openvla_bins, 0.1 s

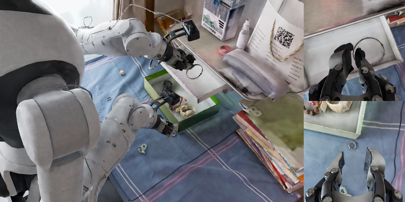R 67 99 1033, 54 26 80, 64 49 -59, 39. L 133 -124 953, 75 25 62, 27 73 -62, 3. Camera 920, 1 -64 -77

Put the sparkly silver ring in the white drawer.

127 130 130 131 125 134 82 131 131 128 128 127 129 0
